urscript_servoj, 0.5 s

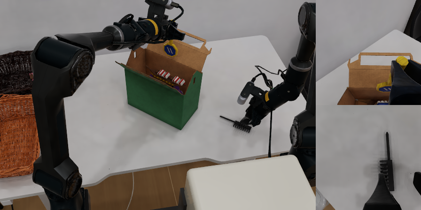R joints -12 119 -24 -56 -28 -8, 251 -279 60, 28 31 -91, 78 -63 2, 44. L joints -38 105 -73 31 -3 -29, 428 -43 342, 68 -58 -45, -66 -75 -2, 14. Camera -399 157 989, 63 -12 -77, -19 -98 0
servoj([-0.2167, 2.0750, -0.4257, -0.9849, -0.4805, -0.1439]) # right
rq_move(142) # right
servoj([-0.6687, 1.8316, -1.2775, 0.5326, -0.0606, -0.5118]) # left
rq_move(218) # left

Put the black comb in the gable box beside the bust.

servoj([-0.2174, 2.0935, -0.4170, -0.9902, -0.4682, -0.1417]) # right
rq_move(139) # right
servoj([-0.6351, 1.8609, -1.2677, 0.7849, -0.1472, -0.7482]) # left
rq_move(255) # left
